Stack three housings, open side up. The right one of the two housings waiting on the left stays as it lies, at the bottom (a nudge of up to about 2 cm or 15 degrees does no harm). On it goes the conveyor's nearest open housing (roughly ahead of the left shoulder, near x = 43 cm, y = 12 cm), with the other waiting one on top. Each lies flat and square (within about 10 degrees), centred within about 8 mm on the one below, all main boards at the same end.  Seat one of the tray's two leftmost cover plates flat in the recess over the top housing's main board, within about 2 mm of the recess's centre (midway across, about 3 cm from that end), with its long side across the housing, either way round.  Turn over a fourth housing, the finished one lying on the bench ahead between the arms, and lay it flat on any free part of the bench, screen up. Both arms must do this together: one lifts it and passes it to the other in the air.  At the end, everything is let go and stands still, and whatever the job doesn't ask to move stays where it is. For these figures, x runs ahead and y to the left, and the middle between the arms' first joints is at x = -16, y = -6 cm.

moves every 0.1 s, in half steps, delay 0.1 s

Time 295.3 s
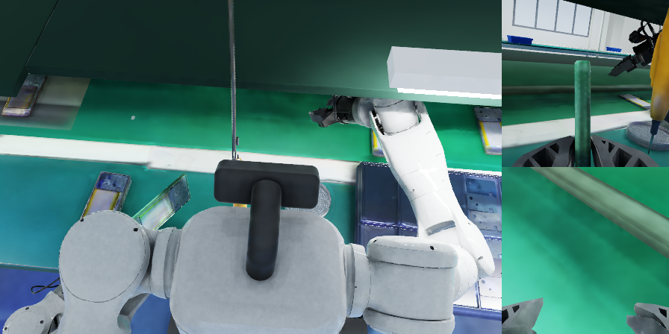C556 R545735452451564560577500564057e594706338 L444723361558502582581488443008e440680250

L498462524515486514493
L504478509507498504493e518510501
L503490505e510510503
L503490505
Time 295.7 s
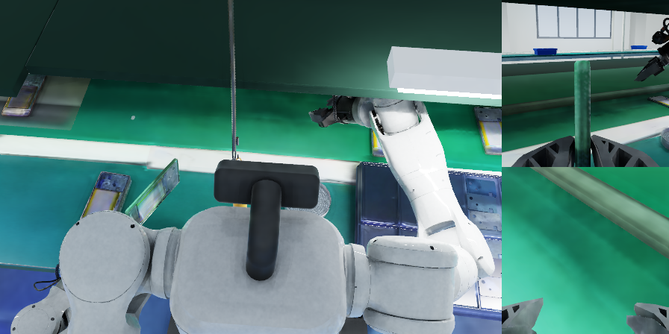C556 R545735452451564560577500564057e594706338 L443719365550501587587499450008e447681249

L503490503
L503490503
L503492503
L502496501
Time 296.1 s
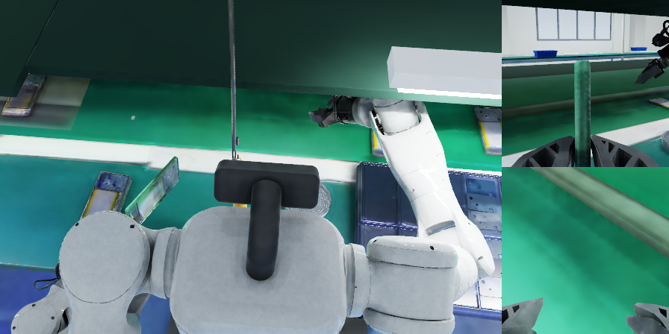C556 R545735452451564560577500564057e594706338 L443718365550500586586500450008e448681249

hold
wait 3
L503470505
L505440512
L520426541
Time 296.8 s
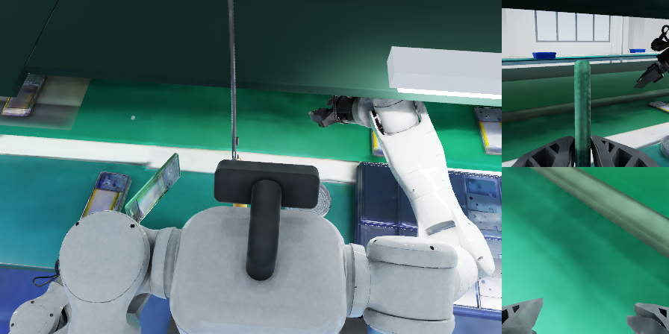C556 R545735452451564560577500564057e594706338 L444713366551500586586500449008e448681249

L532428567e511534511
L525452544e513538512
L506476516
hold
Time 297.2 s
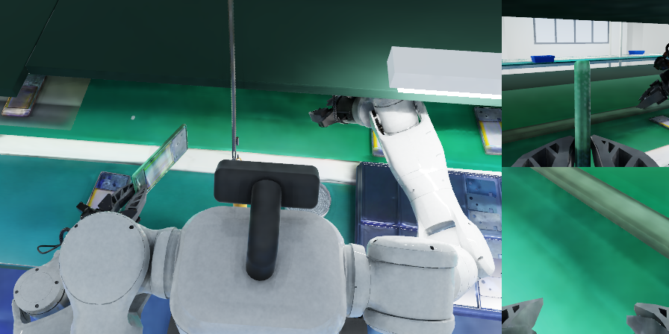C556 R545735452451564560577500564057e594706338 L448702375551500586586500449008e449683249

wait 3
L501506504e498504501
L505516518e486514506
L515530535498502499493e469530516
L524546550496504501493e453542527
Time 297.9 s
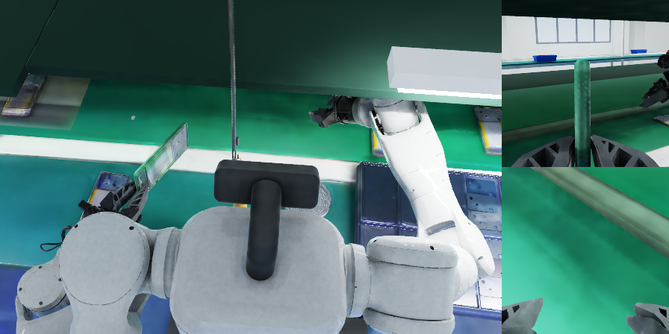C556 R545735452451564560577500564057e594706338 L449704378551501586586501449008e447686251

L536556564496504505493e442552538
L550564574497506510493e432558550
L563570581498508516493e422562566
L570572585499510525493e416560581
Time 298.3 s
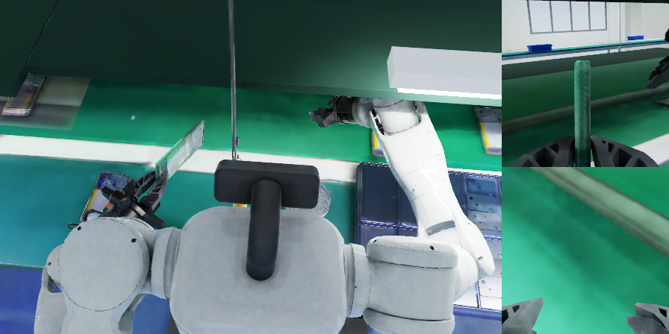C556 R545735452451564560577500564057e594706338 L457716392552507585585506447008e435696259

L577568583506510533493e415552593
L573564580511510542493e414542603
L567560572517510550493e416528612
L552548568526510557493e418512617
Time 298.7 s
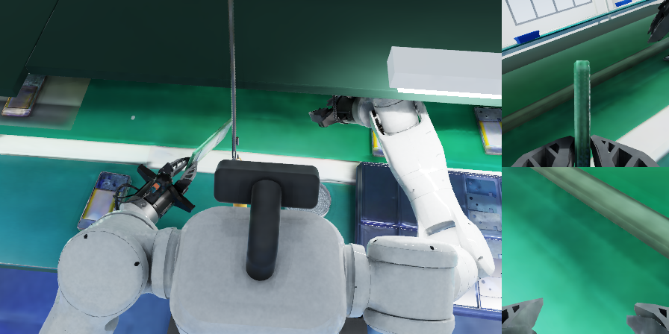C556 R545735452451564560577500564057e594706338 L470729409553516583577533445008e417705278

L539536561534510559493e423496616
L523520554539510561493e428480611
L509510544545510562493e437468603
L499498535548510559493e444456592
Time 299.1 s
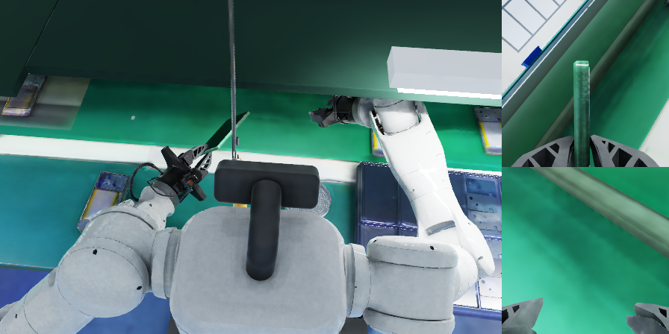C556 R545735452451564560577500564057e594706338 L476733421550516585550575457008e402703300

L491492525548512552493e451450580
L486486515545514548493e460448564
L479488507540514542493e468450549
L481490503532512534493e475456537
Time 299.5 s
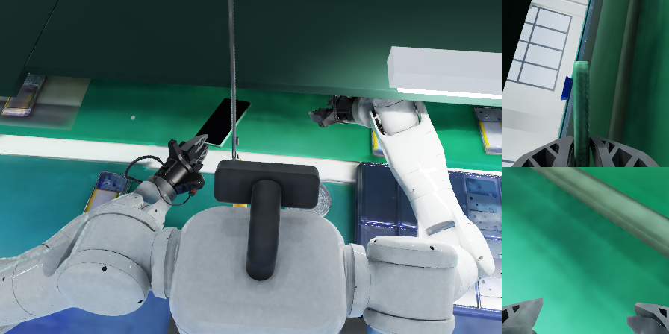C556 R545735452451564560577500564057e594706338 L475729426554504584515598486008e393694315

L482496499522508525493e482466526
L488498499513504514493e489480516
L491504502507502506493e496492507
L493504502
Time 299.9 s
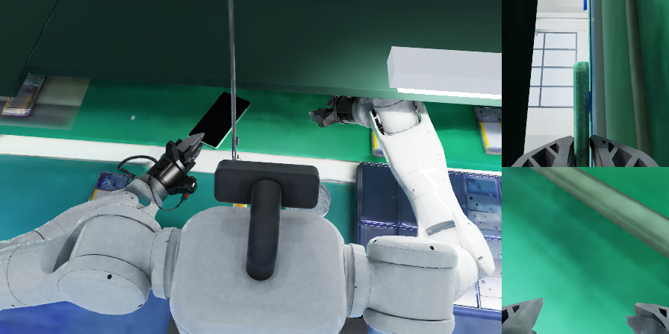C556 R545735452451564560577500564057e594706338 L473727425558500581501600500008e389688320

L493506502
L493504502
L495504503
L495504503
L496504501
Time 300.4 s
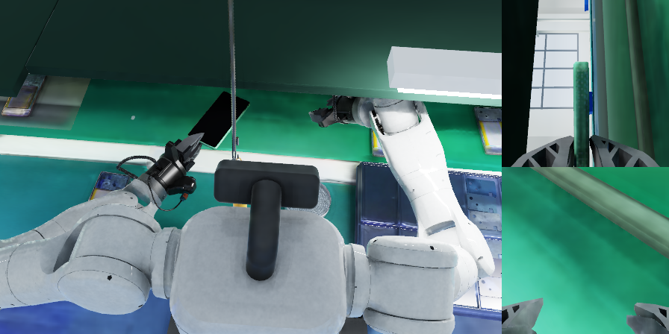C556 R545735452451564560577500564057e594706338 L472727425558499581500600501008e389688320

hold
hold
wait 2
R496500499e501500498
R488500497500498506500e499502498
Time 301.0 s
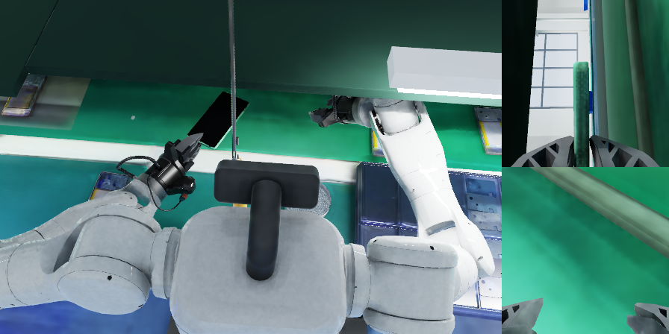C556 R545735452451564560577500564057e594707338 L472727426558499581500600501008e389688320

R475502491497498512500e497504497
R464504486493498517500e495506496
R453504483494498521500e495508496
R445504481493498525500e493508494
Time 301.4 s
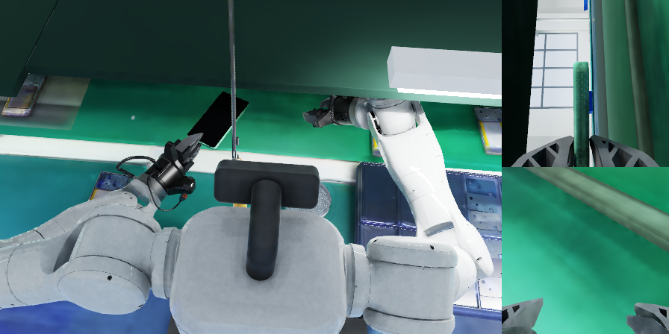C556 R539734450444560558576509565057e594707338 L472727426558499581500600501008e389688320

R438504477490496528500e491510494
R435500474487498532500e491510495
R433500473486500536500e490512491
R433496471484500537500e490512491
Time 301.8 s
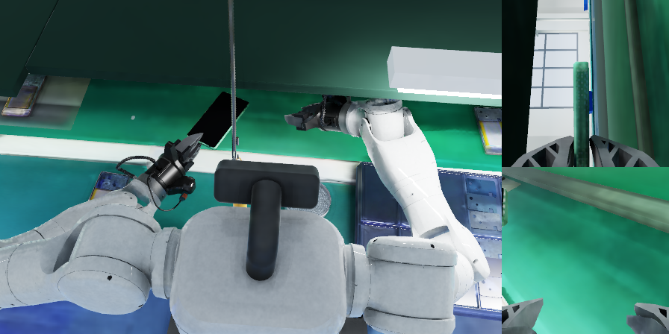C556 R527733445431549553571530564057e592709337 L472727426558499581500600501008e389688320

R434494469481500538500e488512491
R437492472481502540500e488512491
R439494473477502539500e488514491
R445494473475504539500e486514490
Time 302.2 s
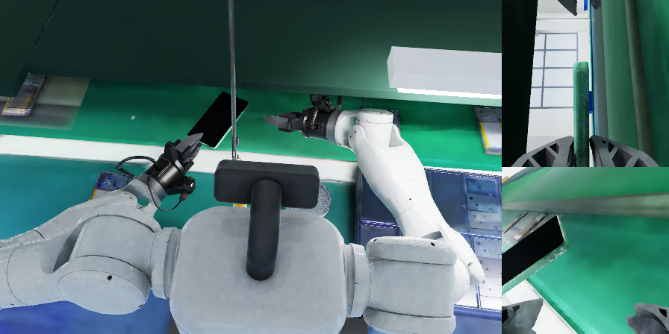C556 R513730440419534548558558558057e590712335 L472727426558499581500600501008e389688320

R449490476472506540500e487514488
R453494475471506540500e489512489
R458494478471504538500e489512489
R464498480470504535500e489512489
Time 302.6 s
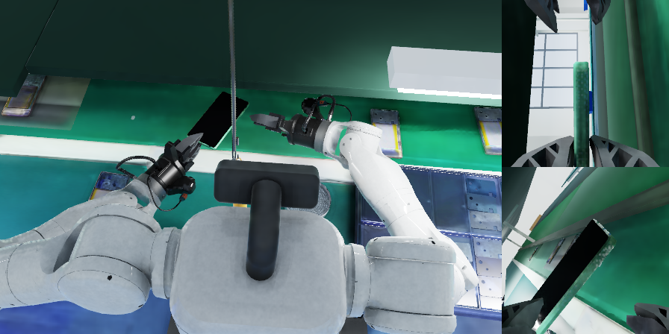C556 R503727435413518546539582541057e588714333 L472727426558499581500600501008e389688320

R469500485470506533500e489512489
R473502486471506529500e489510489
R475504485472504528500e491510489
R479504486473504524500e490508491
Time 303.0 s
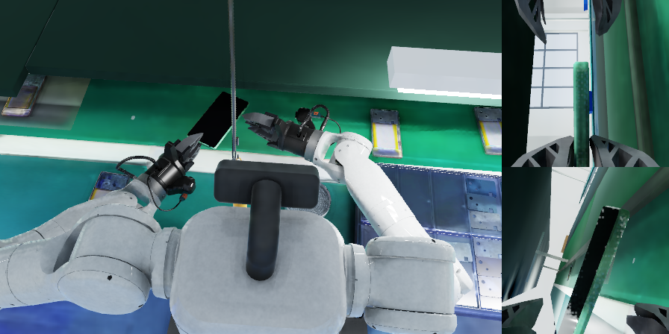C556 R497726433412506547518596521057e586716331 L472727426558499581500600501008e389688320

R482506489476502520500e492508492
R484504489481502518500e491506494
R488506492484502514500e493506494
R489506493487500511500e495504496
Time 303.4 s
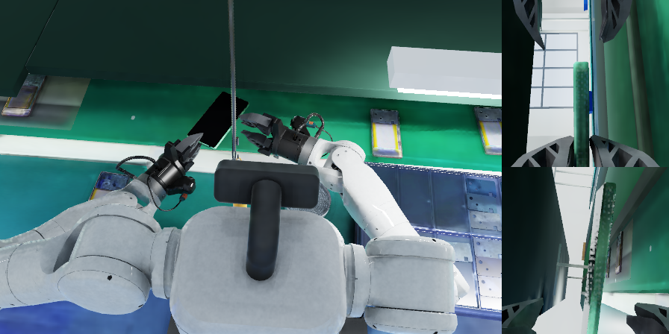C556 R494726431413501549504600505057e584717329 L472727426558499581500600501008e389688320

R493506496492500506500e496502499
R497506497e499500498
hold
hold
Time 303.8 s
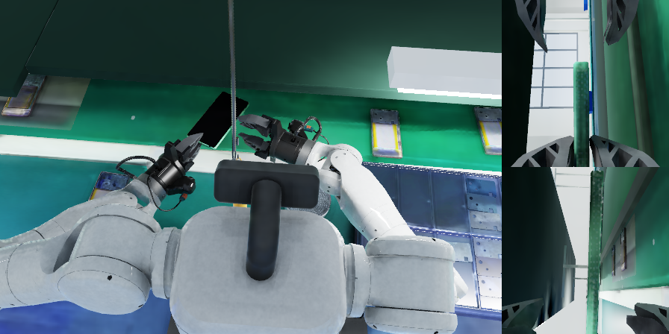C556 R493727430413500549500600501057e584718329 L472727426558499581500600501008e389688320

hold
hold
R490500506500500500472
R480500511500500500472
R475498514500500500483
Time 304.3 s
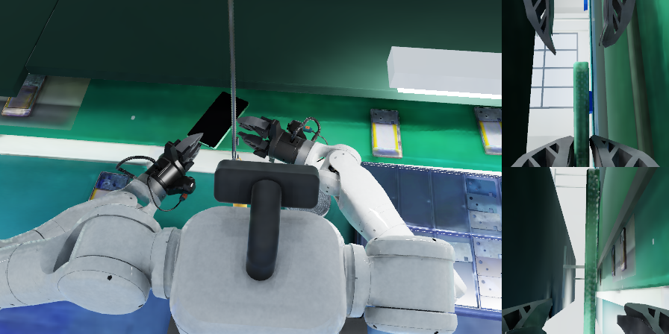C556 R492727431413500549499600500039e583718329 L472727426558499581500600501008e389688320

R477498515
R480498513
R483498510
R485498508
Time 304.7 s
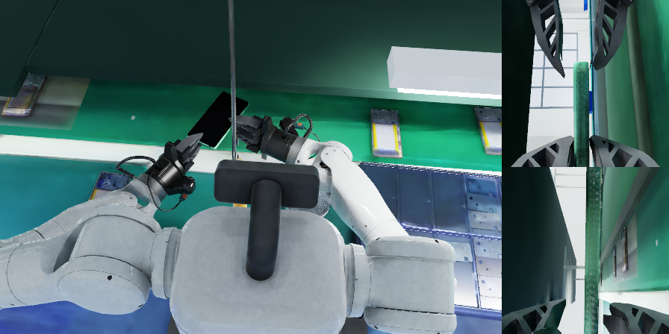C556 R488727433413499549499600500029e579718332 L472727426558499581500600501008e389688320

R492498506
R494498507
R492500506
R490500506
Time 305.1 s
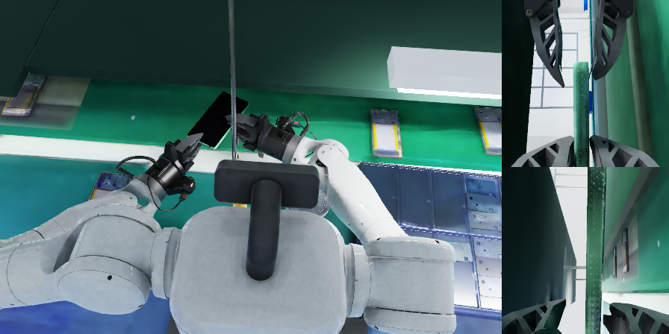C556 R486727434413499549499600500029e578719333 L472727426558499581500600501008e389688320

R490500506
R492498506
R495498505
R497498503501500498472
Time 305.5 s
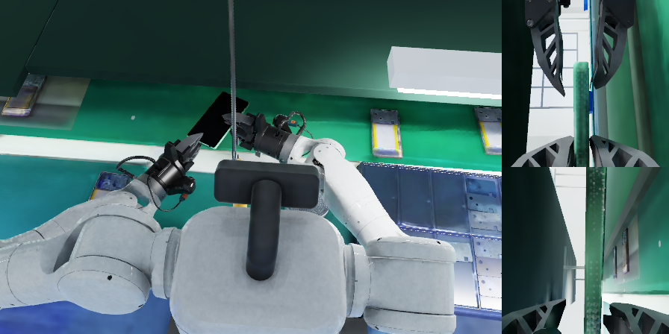C556 R484727435413499549499600500029e577719334 L472727426558499581500600501008e389688320

R499498502501500498472
R500496500500500500485
R500494500502500501493
R500494500502500501493
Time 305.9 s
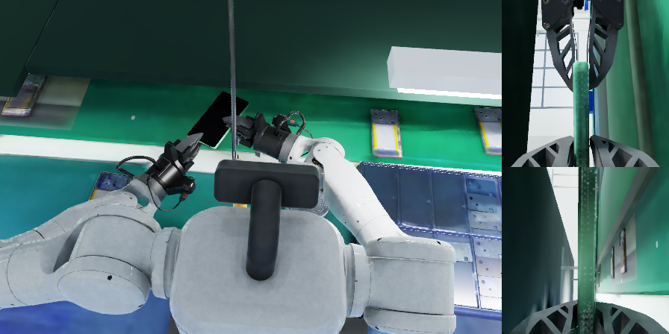C556 R484728435413501549500600499008e576719335 L472727426558499581500600501008e389688320

R500496500502500501493
R500496500
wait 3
L500500500498500499523
L500500500498500499523
L500500500500500500517
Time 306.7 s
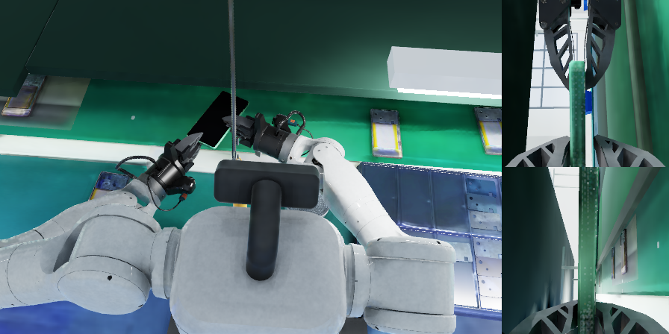C556 R484727435413500549500600500008e576719335 L472727426558500581500600500020e389688320

R501504502
R501504502
hold
hold
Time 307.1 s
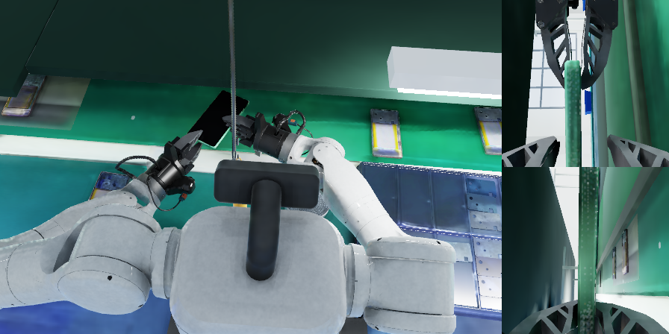C556 R484727435413500549500600500008e576718335 L472727426558500581500600500029e389687320

L490494483500500500531
L478490467500500500531
L474482458500500500518
L473474453
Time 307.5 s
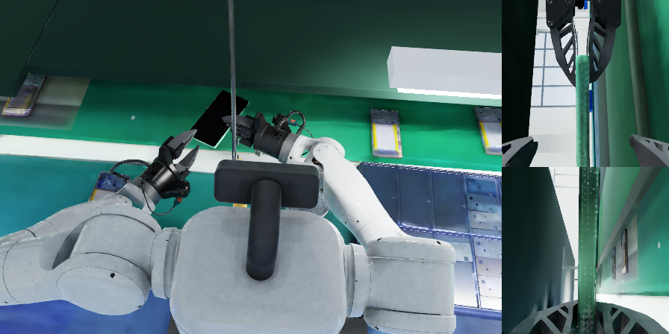C556 R484727435413500549500600500008e576718335 L468726422558499582500600501058e387680320

L467456454
L460444456
L462440456
L463444455
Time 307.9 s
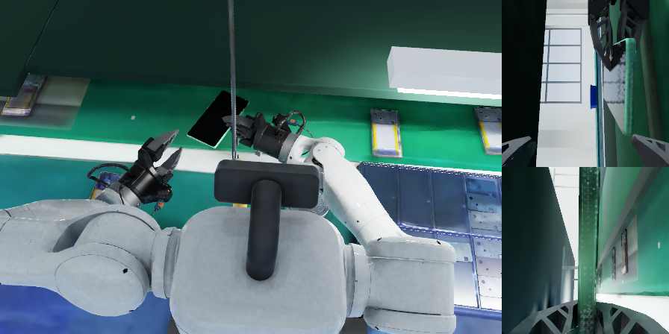C556 R484727435413500549500600500008e576718335 L459715414557498582501600502059e384657326

L461446454
L456444455
L456442457
L453442460
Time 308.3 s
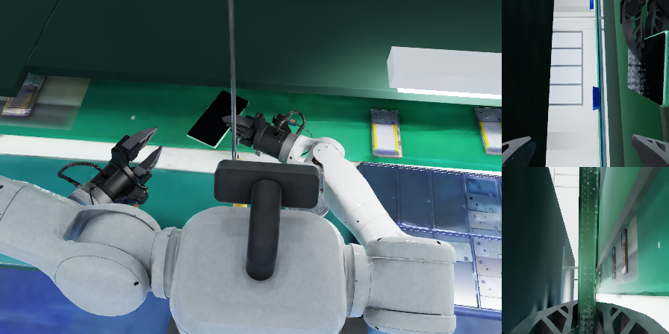C556 R484727435413500549500600500008e576718335 L451703405558499581501600501059e390632335

L473466476
L492492492e503486482
Le494500484
hold
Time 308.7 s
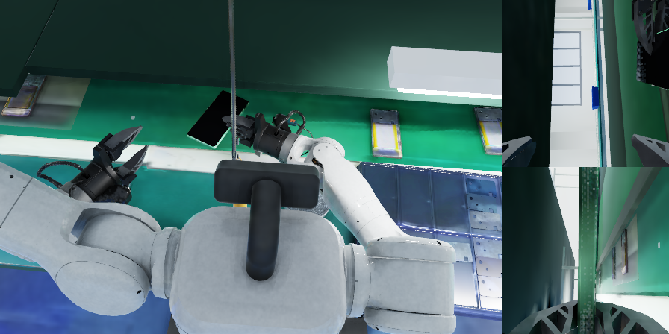C556 R484727435413500549500600500008e576718335 L446697401558500581500600501059e394621334

hold
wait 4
R487504488499494498493e501498504
R453516458495478486493e505490518
R421534418495460474493e511478536
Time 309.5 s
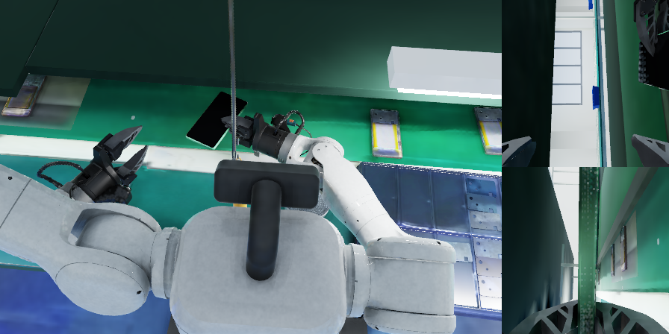C556 R482728433411503545502600499008e577718336 L446697401558500582500600501059e394621333

R411552385494448463493e516468548
R428574362494442453493e516460554
R462588357495440449493e519456553
R497590373497446451493e516456548
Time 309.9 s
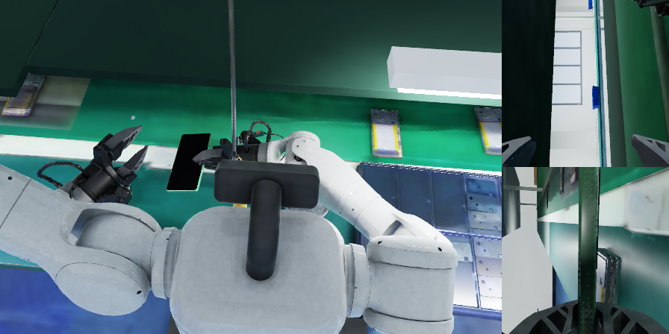C556 R466741409405530509531595499008e579712344 L446697401558500582500600501059e394621333

R520578404499460458493e515462537
R522550442501476473493e511476522
R511520476501490490493e504490509
R504506495
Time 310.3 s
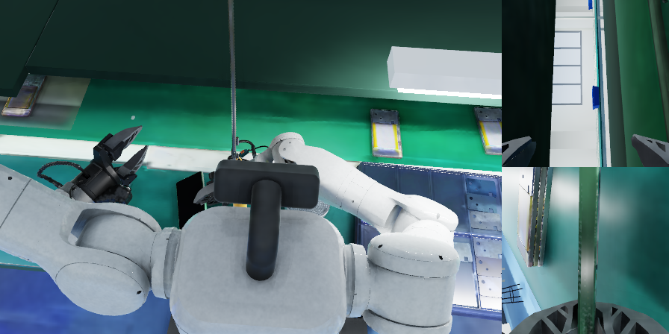C556 R469754392416552487552585508008e582706351 L446697401558500582500600501059e394621333

hold
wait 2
R502506499
R502508501
R502510501
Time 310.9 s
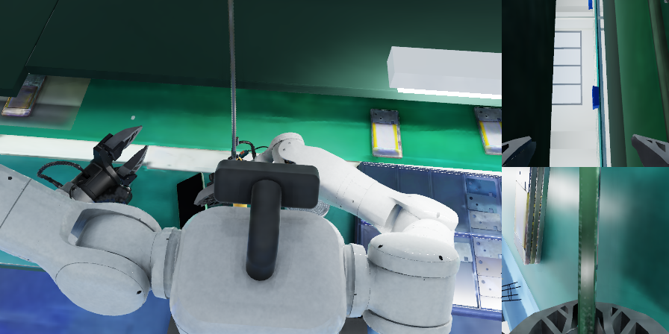C556 R469754392416553486552585509008e582705351 L446697401558500582500600501059e394621333

R499510498e505484514
R497508495e506482516
R504508501
R503506503
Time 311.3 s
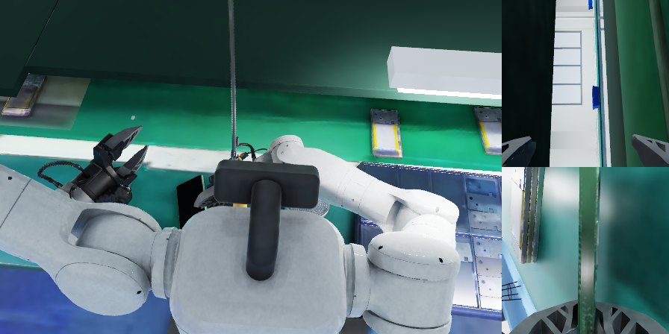C556 R469756391416553486552585509008e582703353 L446697401558500582500600500059e394621333

R500506500
R500506500
R499506498e503486513
R499506498e502482515
